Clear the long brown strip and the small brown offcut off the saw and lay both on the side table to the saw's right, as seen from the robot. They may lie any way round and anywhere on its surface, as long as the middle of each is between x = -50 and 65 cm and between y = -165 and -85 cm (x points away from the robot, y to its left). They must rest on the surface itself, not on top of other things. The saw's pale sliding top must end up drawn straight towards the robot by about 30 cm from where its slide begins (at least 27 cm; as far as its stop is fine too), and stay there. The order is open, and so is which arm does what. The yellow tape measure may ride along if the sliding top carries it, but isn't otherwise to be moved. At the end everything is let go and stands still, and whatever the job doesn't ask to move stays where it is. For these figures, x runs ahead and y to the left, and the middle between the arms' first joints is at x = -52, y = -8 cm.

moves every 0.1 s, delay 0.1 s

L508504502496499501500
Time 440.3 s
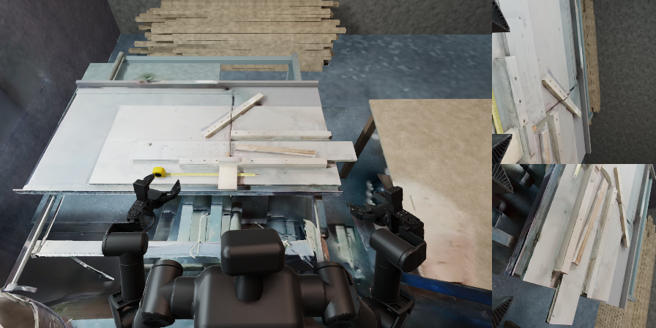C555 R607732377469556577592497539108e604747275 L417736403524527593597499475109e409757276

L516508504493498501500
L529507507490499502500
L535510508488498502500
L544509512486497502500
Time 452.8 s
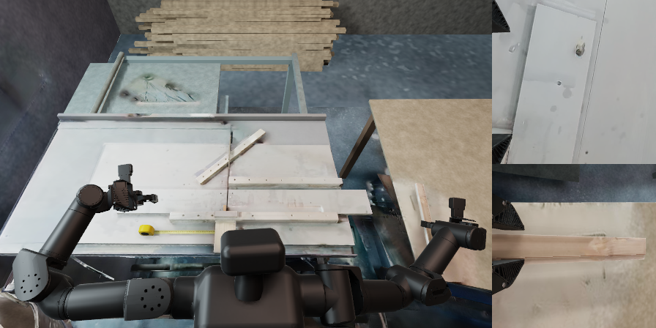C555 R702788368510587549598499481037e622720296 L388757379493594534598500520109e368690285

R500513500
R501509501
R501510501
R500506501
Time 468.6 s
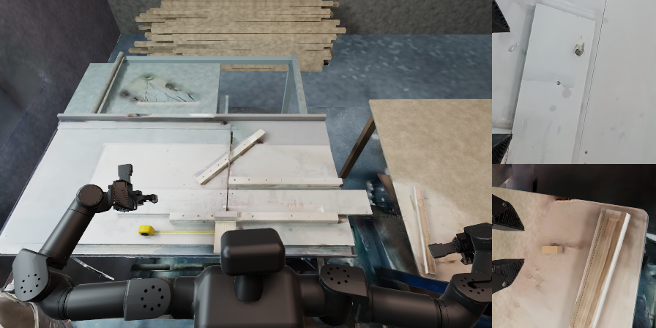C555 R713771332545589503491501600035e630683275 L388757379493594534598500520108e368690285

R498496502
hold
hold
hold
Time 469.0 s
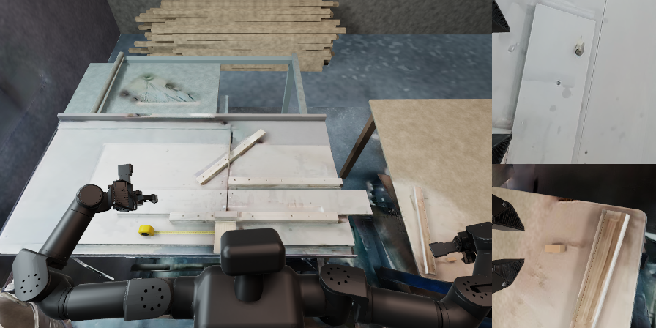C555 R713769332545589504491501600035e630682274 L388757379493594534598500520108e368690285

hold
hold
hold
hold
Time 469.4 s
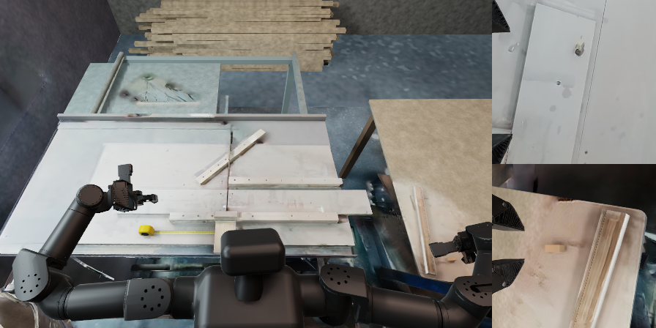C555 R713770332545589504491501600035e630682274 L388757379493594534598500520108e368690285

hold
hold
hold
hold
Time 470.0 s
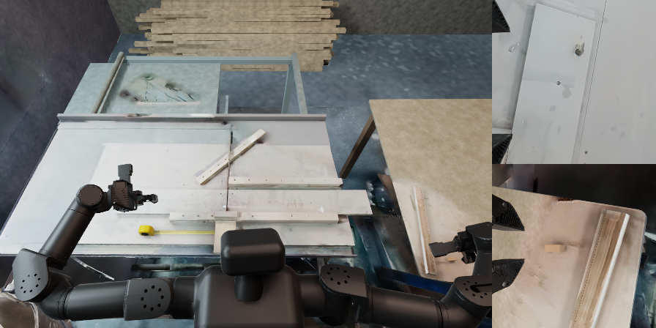C555 R713770332545589504491501600035e630682274 L388757379493594534598500520108e368690285

done
